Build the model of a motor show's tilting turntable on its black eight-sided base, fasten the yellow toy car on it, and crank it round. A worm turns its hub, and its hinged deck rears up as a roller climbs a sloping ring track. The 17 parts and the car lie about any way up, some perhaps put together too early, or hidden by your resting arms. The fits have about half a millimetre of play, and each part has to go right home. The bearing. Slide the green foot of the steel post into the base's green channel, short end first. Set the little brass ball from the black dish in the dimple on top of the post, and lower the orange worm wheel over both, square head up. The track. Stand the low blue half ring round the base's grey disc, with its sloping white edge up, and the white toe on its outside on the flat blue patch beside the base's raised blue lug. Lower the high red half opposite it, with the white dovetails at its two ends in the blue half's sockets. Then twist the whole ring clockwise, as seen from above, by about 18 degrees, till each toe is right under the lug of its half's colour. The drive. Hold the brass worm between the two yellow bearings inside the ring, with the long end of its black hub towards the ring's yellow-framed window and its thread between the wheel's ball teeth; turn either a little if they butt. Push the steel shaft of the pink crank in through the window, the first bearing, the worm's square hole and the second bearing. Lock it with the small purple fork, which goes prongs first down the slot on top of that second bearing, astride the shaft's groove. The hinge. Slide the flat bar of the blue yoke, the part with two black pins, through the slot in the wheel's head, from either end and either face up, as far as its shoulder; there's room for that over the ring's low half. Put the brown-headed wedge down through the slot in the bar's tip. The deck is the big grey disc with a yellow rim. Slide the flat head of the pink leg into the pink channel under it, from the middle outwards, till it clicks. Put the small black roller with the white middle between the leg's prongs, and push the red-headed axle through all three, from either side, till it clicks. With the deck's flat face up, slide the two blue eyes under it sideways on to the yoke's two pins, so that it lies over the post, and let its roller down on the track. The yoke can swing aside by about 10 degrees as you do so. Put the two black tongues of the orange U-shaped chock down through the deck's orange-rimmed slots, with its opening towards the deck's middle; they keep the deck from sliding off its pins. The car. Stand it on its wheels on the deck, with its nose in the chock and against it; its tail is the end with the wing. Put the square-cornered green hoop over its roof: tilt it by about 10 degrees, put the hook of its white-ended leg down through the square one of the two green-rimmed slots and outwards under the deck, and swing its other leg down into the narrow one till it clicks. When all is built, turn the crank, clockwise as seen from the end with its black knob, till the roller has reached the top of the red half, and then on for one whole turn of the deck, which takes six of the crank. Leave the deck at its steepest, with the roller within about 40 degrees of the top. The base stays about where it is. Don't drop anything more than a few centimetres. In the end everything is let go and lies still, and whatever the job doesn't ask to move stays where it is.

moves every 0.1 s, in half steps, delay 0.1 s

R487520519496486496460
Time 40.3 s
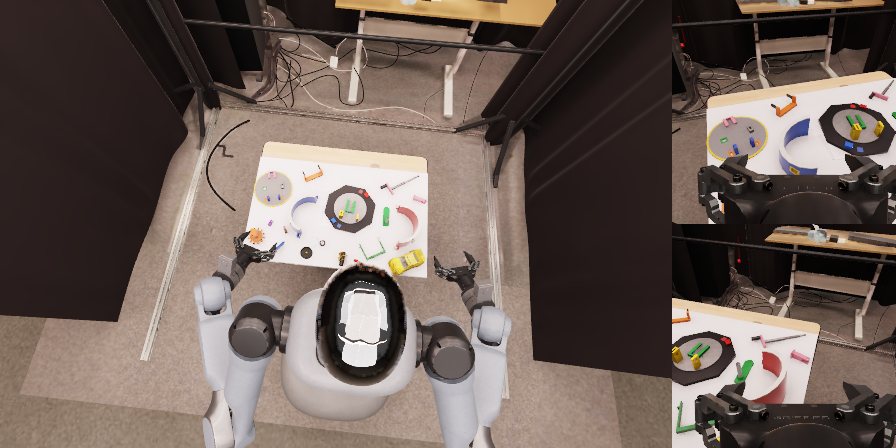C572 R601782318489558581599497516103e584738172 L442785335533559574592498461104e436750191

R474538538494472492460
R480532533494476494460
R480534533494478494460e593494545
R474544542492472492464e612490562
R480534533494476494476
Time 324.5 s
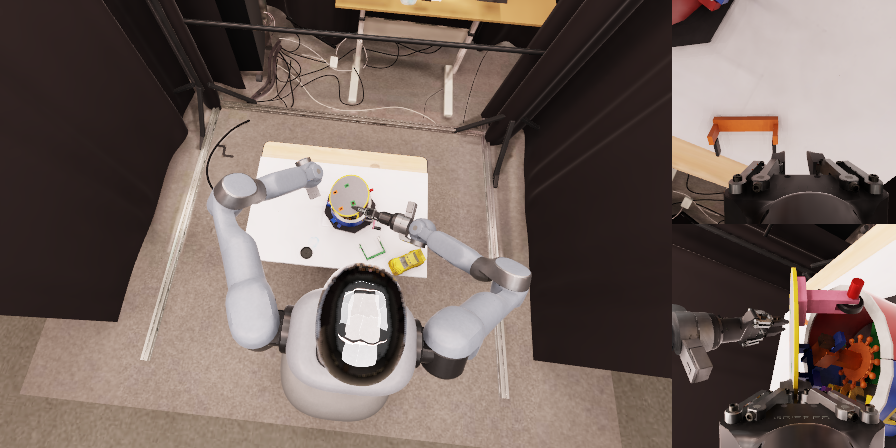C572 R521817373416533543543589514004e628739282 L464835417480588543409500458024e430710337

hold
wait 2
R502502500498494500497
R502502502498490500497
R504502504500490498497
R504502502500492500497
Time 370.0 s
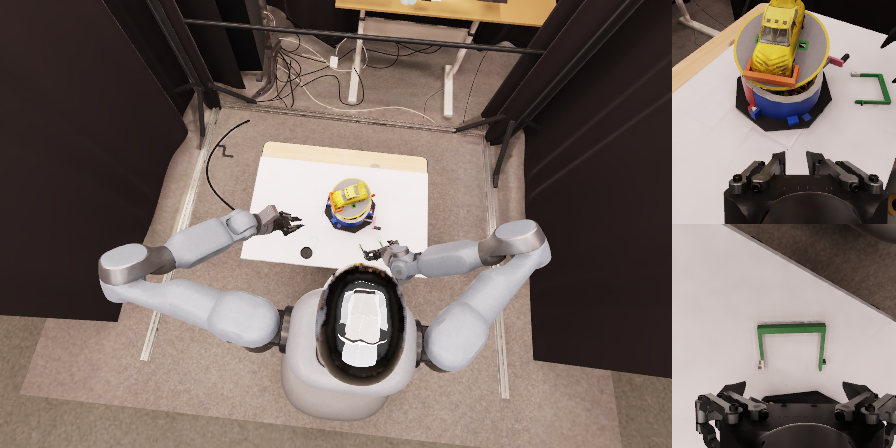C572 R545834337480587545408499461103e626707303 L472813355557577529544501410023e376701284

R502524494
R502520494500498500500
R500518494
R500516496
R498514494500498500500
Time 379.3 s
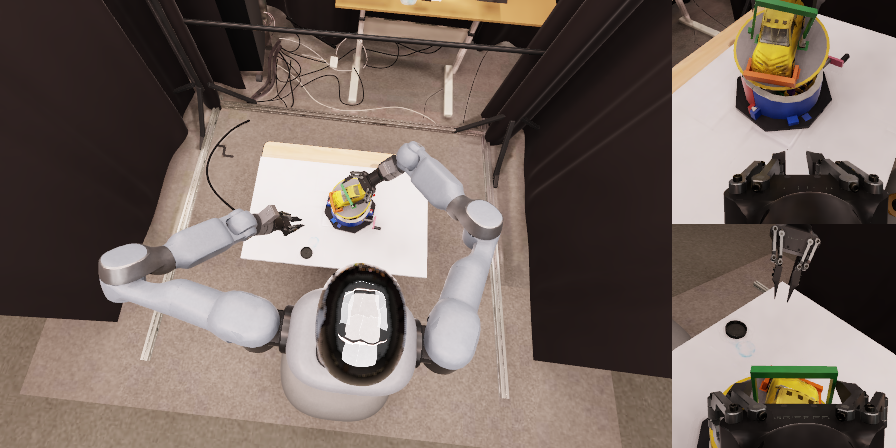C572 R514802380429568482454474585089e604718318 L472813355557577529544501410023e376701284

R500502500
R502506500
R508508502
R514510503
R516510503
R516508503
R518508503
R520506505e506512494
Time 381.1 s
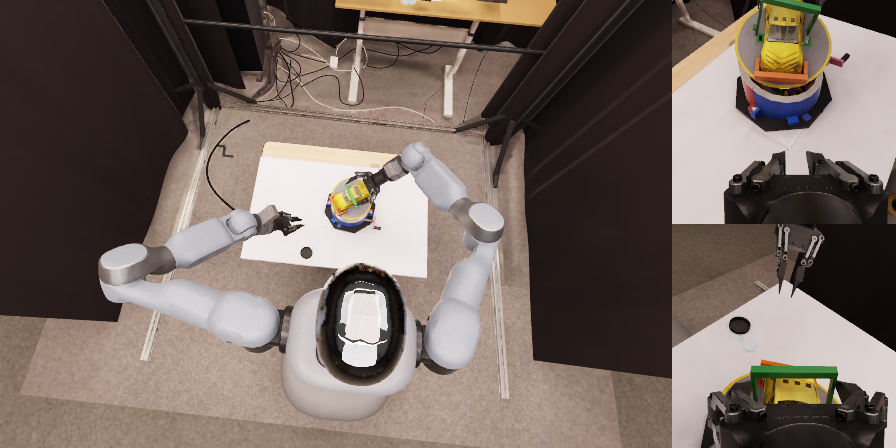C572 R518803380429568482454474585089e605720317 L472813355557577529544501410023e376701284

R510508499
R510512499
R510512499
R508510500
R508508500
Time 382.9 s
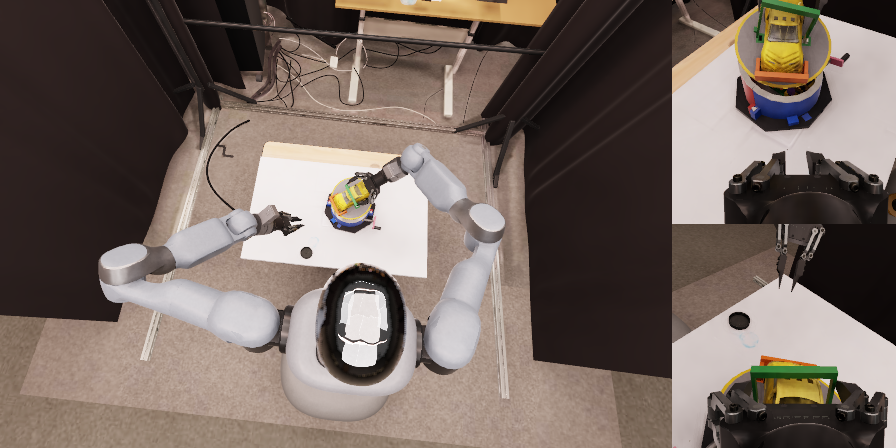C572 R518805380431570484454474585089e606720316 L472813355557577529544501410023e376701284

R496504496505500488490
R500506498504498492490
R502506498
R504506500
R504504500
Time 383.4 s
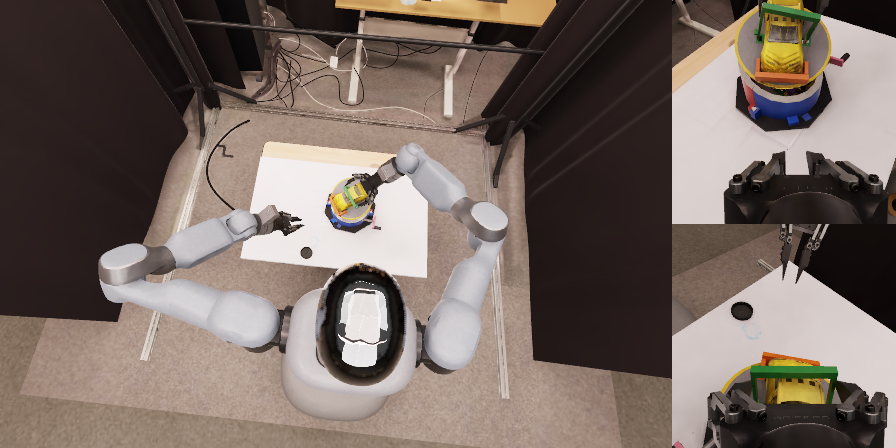C572 R518806379435575486452474584089e607718316 L472813355557577529544501410023e376701284

R504504500
R504504498
R506504498
R506504496
R508504494
R508504494
R508506494
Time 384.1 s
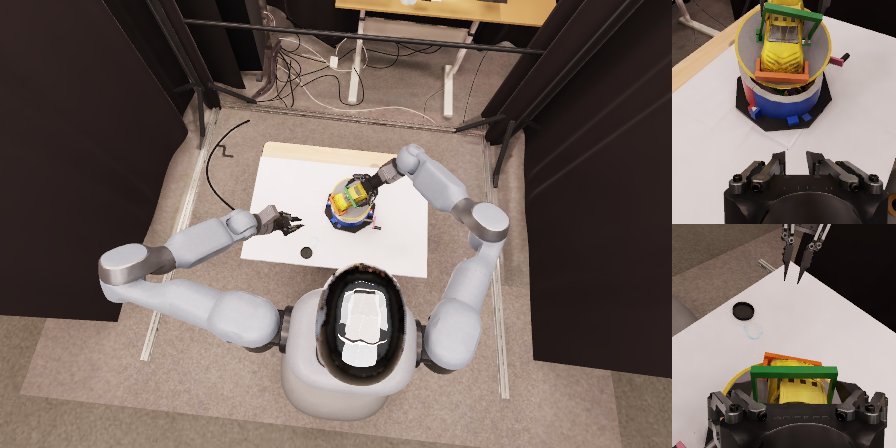C572 R518806379435575486452474584089e607717316 L472813355557577529544501410023e376701284

R508506494
R506506494
R508510496
R508512496
R508514496
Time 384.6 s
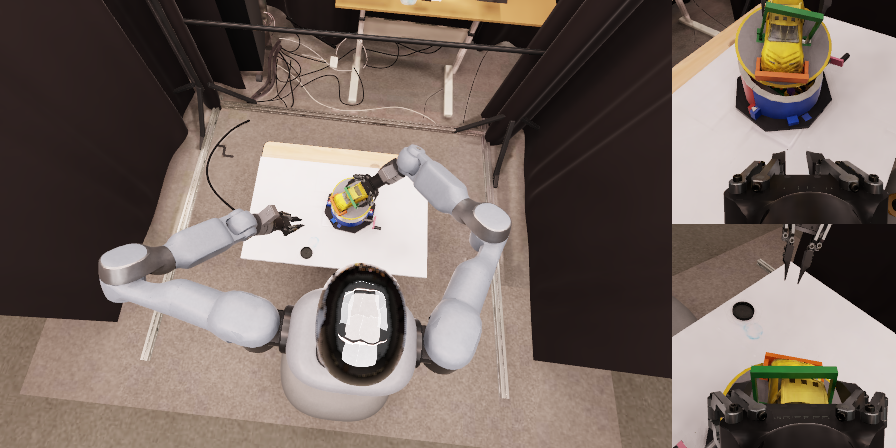C572 R518806378435575486452474584089e608717316 L472813355557577529544501410023e376701284

R500500500500500500490
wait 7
R500504500498502498490
R502504502496504496490
R502506502494504496490
R502506500494504496490
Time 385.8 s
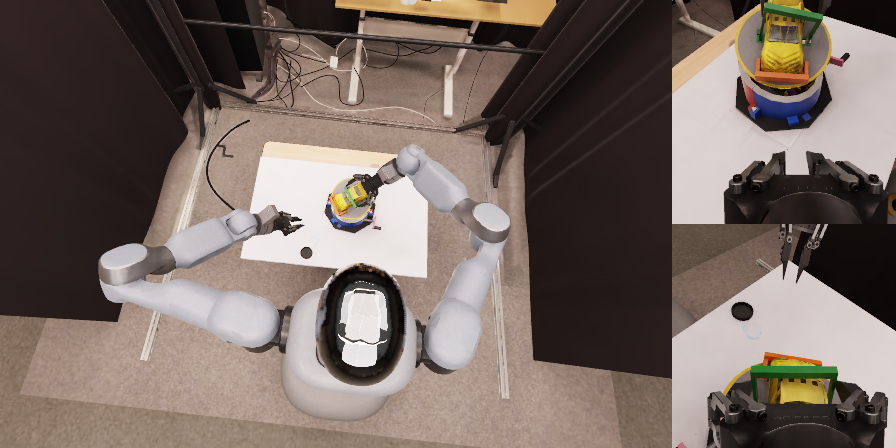C572 R518806379435575486453476585089e607717316 L472813355557577529544501410023e376701284

R502506500494504496490
R502506500492504494490
R502506502492502494490
R500506502492502496490
R500506504492502496490
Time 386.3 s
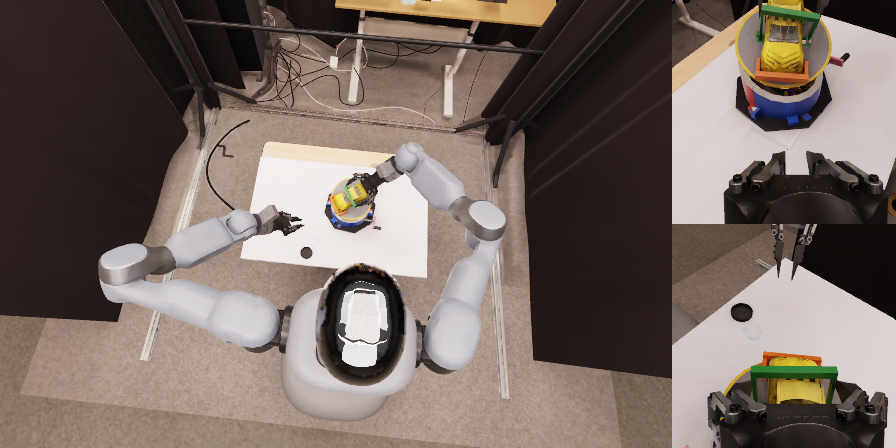C572 R518806380437576484456482588089e605718318 L472813355557577529544501410023e376701284

R500506504492502496490
R500504506494502496490
R500504506494502496490
R500504506492504494490
R500504508492504494490
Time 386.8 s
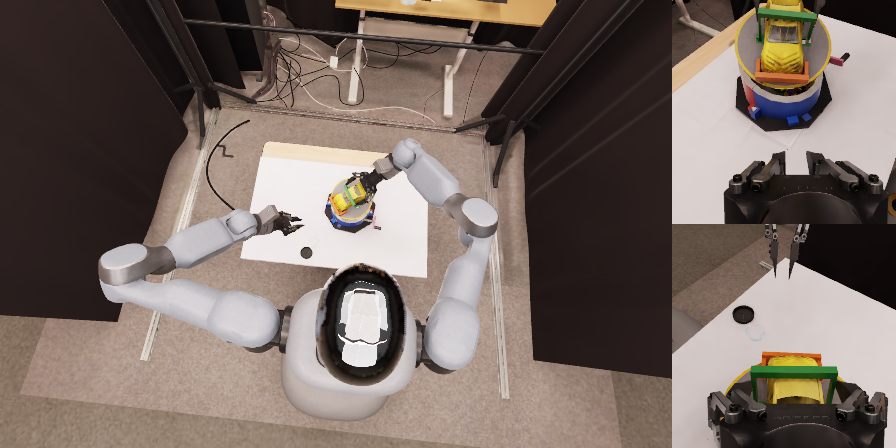C572 R518807381439577480457489590089e600718320 L472813355557577529544501410023e376701284

R498502508494502496490
R498502508494502496490
R500502508494504496490
R501502510494504496490
R501502510494504496490
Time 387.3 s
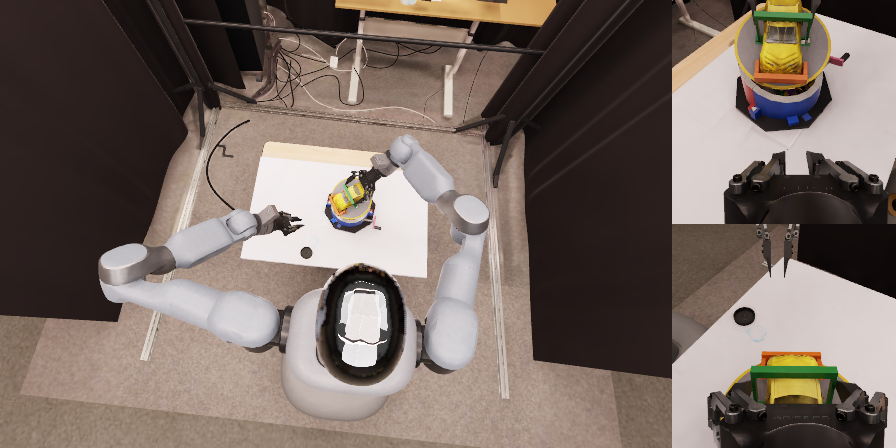C572 R517808382441577477459497591089e595719322 L472813355557577529544501410023e376701284

R500504508494504496490
R502502506
R502502504e490492507
R502502502e492492504
R502504502
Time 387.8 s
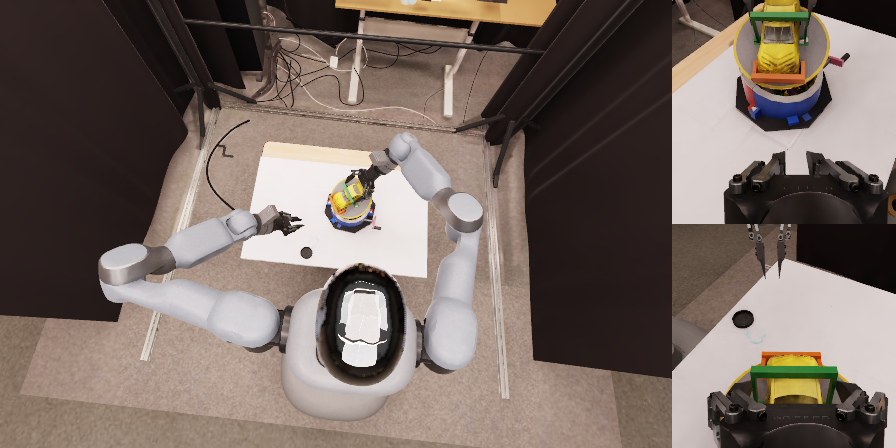C572 R517808383441577475461500592089e592718323 L472813355557577529544501410023e376701284

R502504502
R502504502
R502502502
R502502502
R502502502
R504504502498500498490
R504506504
R504506504
R504506502
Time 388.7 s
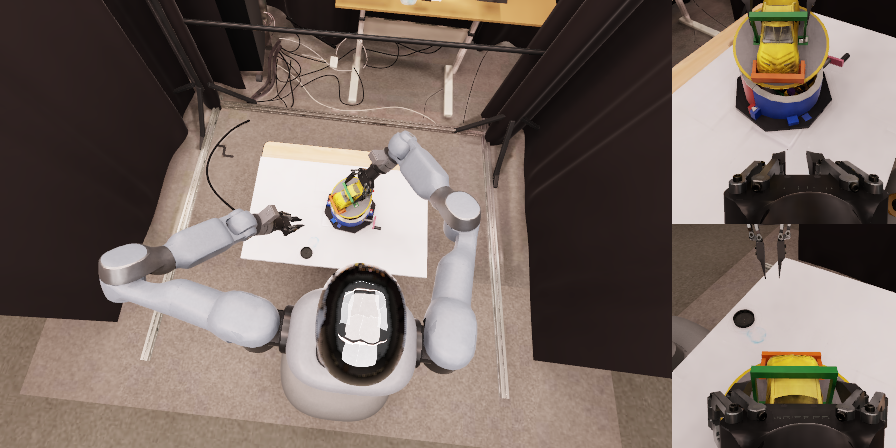C572 R517808383442577474461501592089e590718324 L472813355557577529544501410023e376701284

R504506500
R504506500
R504506500
R504506500
R504506500
R504506500
R504506500500502500516
R504506500500502500516
R504504500500500500513
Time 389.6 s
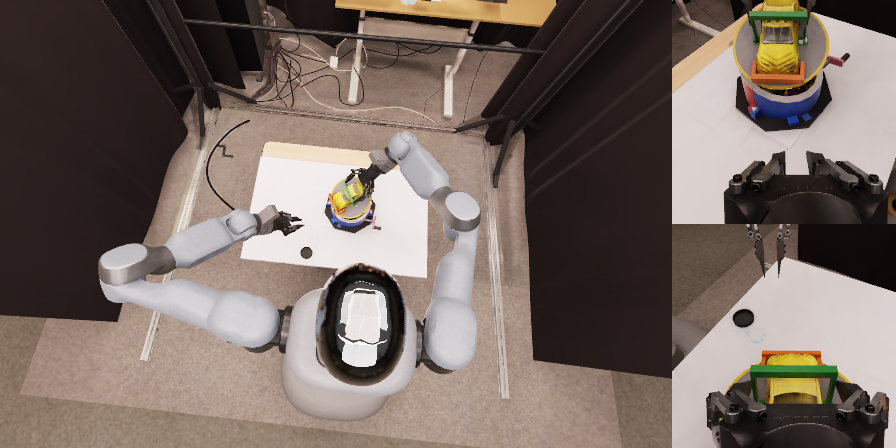C572 R518808383442577474461502592095e590718324 L472813355557577529544501410023e376701284

R494498500
R492498500
R492498500
R492498498
R494498498
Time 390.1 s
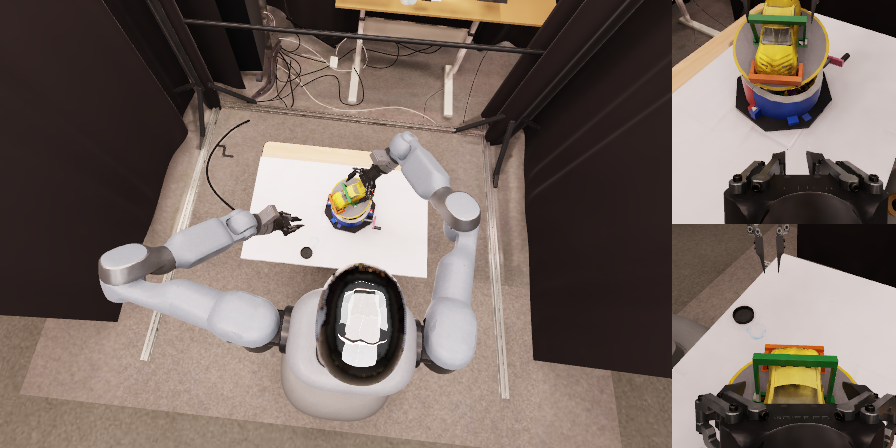C572 R518809384442578474461502592103e590718324 L472813355557577529544501410023e376701284

R494498498
R492498498
R492498498
R494498498
R494498498
R494498498
R492498498
R492498498
R494498498
R494498498
R494498498
R494498498
R496498498
R496498500
R496498500
R496498500
R496498500
R496498500
R496498500
R496498500
R496498502
R496498502
hold
R496498500
R496498500
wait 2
R510478505
R525458511
R539442512500504502500
R542436506500508506500
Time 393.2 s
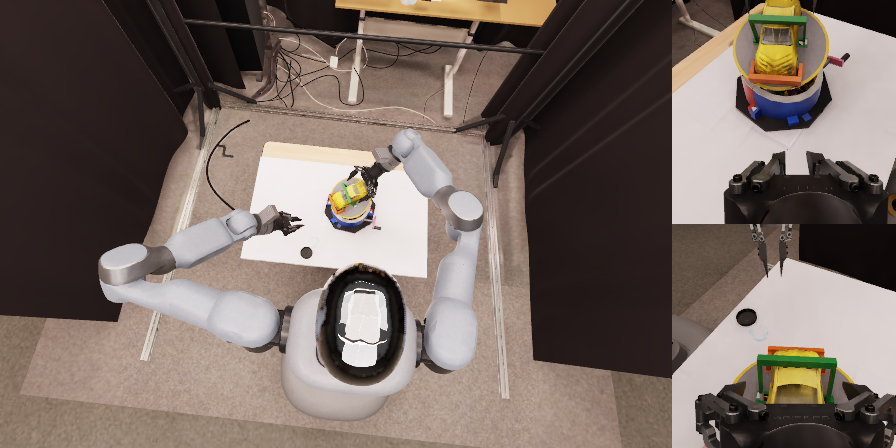C572 R521804384442577474461502592103e594716323 L472813355557577529544501410023e376701284

R547450481501514512500
R548460465501520516500
R543474455499518514500
R537482452499518516460
R541488450499522518460
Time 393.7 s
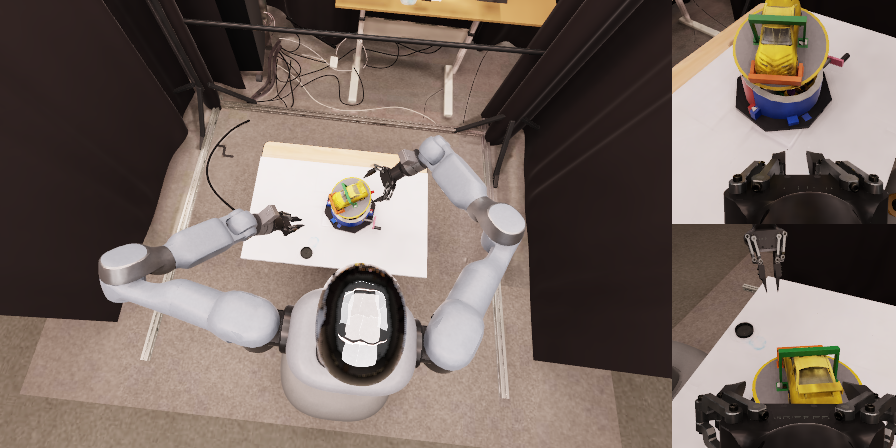C572 R533794380430570485476498597099e616712311 L472813355557577529544501410023e376701284

R541496456497520514460
R537498454497518514460
R539494454499522518468
R546502459499520514480
R540512458499518512493
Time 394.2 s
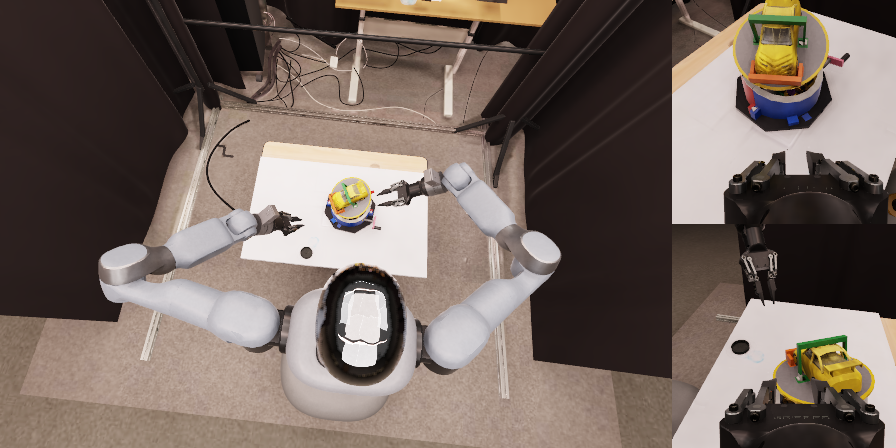C572 R545793370420559499497497600035e633714292 L472813355557577529544501410023e376701284

R536516458501520516500
R544526459499518514500
R528544468499514510500
R519556479498510508500
R523570477496510506500
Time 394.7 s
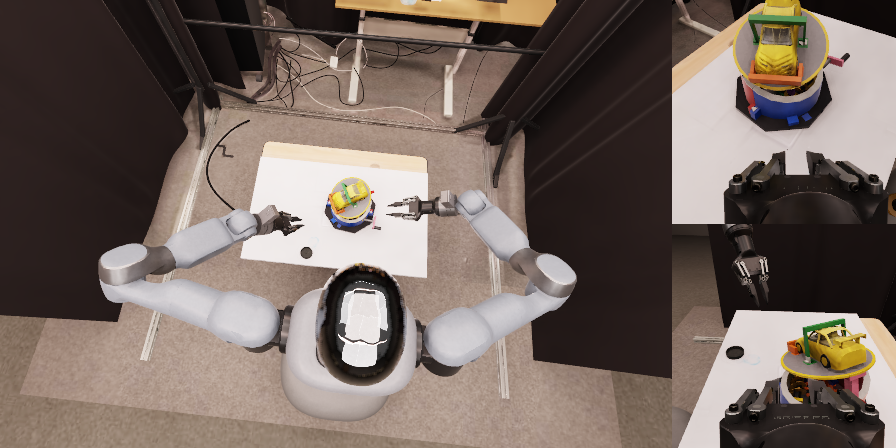C572 R554799362414550512512497599031e640716278 L472813355557577529544501410023e376701284

R519548489498508502500e497528484
R513550489498506502500e493532488
R512558493500506504500
R517578487498506504500
R514552491
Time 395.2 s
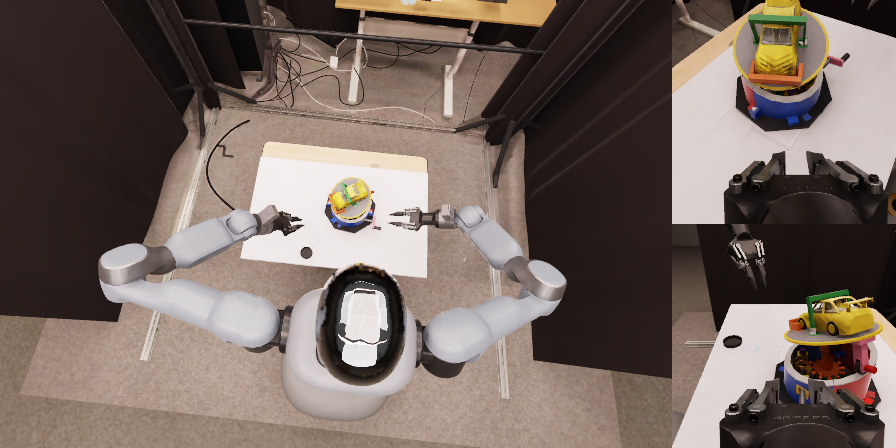C572 R557813358413546516517498598031e639724276 L472813355557577529544501410023e376701284

R514552493498506502500
R514554495500506502500
R513564487498506502500e481546491
R514550493e483542489
R510530495
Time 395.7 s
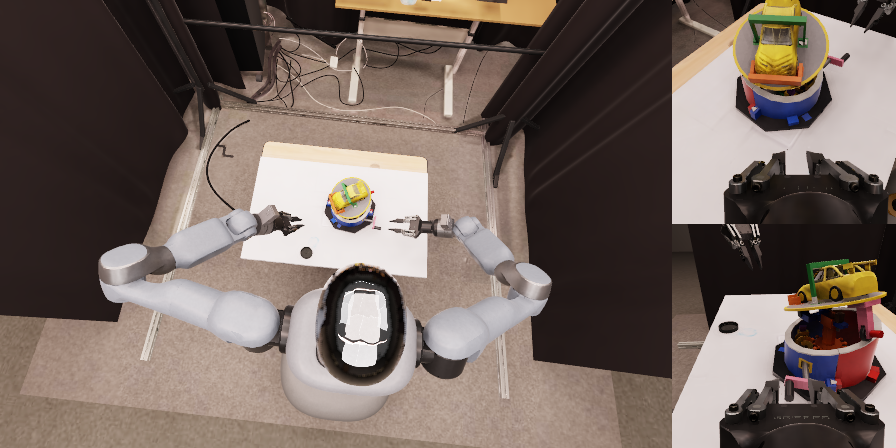C572 R560826356412544520522499598031e635732276 L472813355557577529544501410023e376701284

R500522500500502500500
R492520502
R488524499
R492518500500502500500
R496516500e489522491
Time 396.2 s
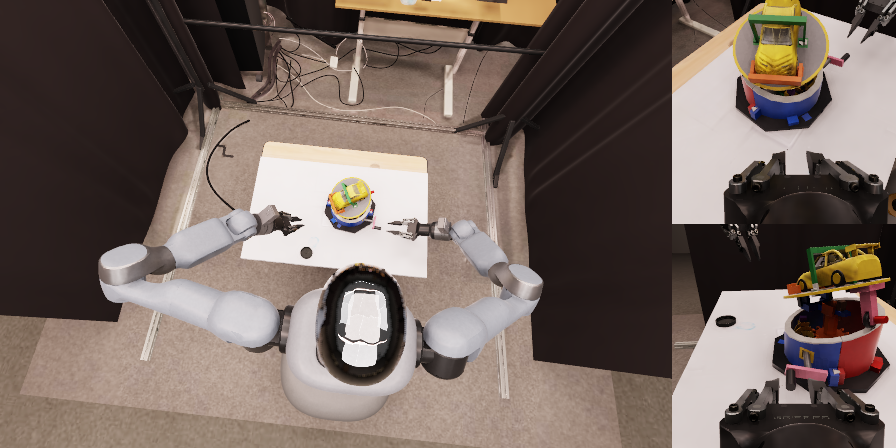C572 R558831356412543521523499597031e632737276 L472813355557577529544501410023e376701284

R496516498e489524491
R494512500
R496512500
R496512500500500502500
R498508500
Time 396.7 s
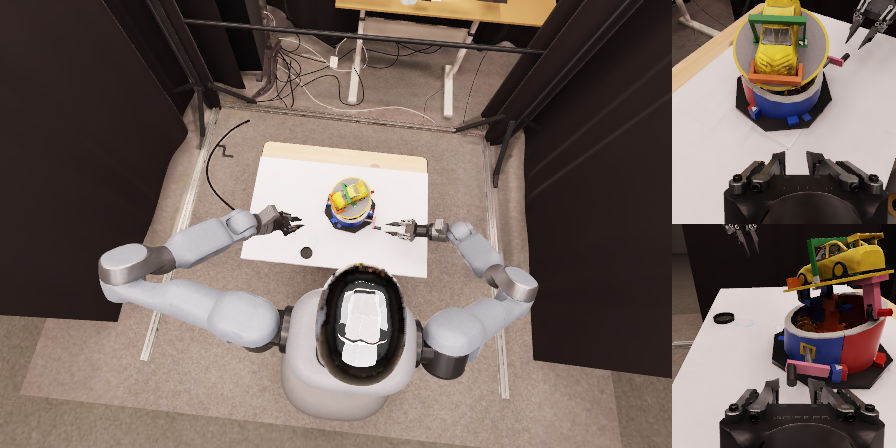C572 R557834356412543522523499597031e630740276 L472813355557577529544501410023e376701284

R502504498
R502500500
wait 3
R488506505
R476512507
R474514505
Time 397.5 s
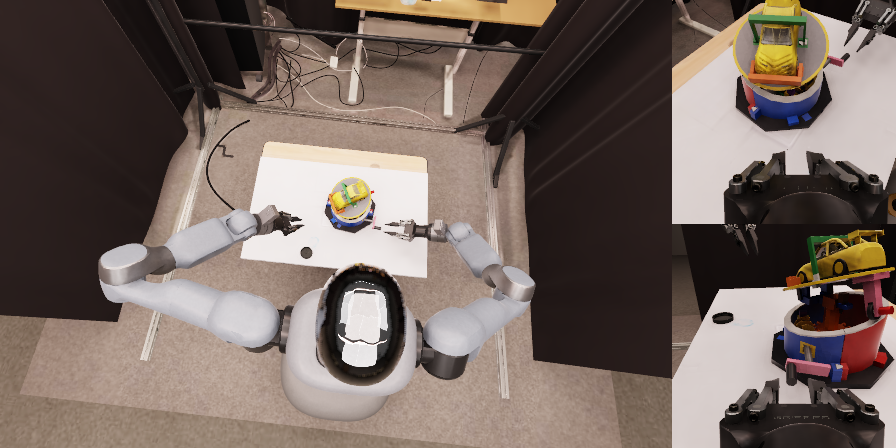C572 R555836357412542522524499597031e629742276 L472813355557577529544501410023e376701284

R480514503498500498495
R486514503498500498495
R484508503500500500495e490518495
R488508503500500500495e491518490
R492506500500500500495
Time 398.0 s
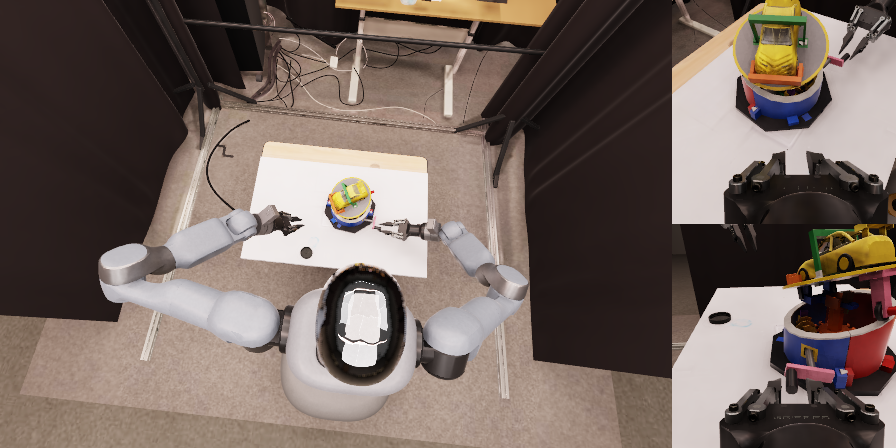C572 R550838358412543522524499597026e626744277 L472813355557577529544501410023e376701284

R492506500
R490506503
R488506503
R494506500498500500495
R500504500498500498495
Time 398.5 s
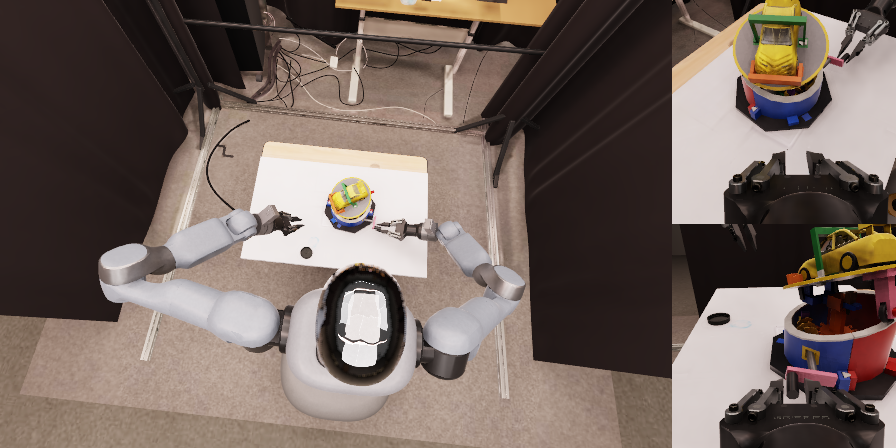C572 R548839359412542522523499597022e625746277 L472813355557577529544501410023e376701284

R502504500500500498495
R500502500500500500495e500506492
R500500500500500500495
R500502498500500500495
R500502500500500500495
